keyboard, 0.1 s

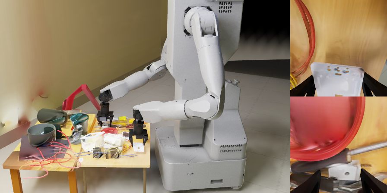R -264 902 1903, 1 100 0, -100 1 3, 57. L -41 901 1632, -2 100 7, 99 1 11, 63. Base. Camera 908, 0 34 94, 100 0 0

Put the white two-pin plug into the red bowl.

R> f3 x1 L> f3 w1 x40
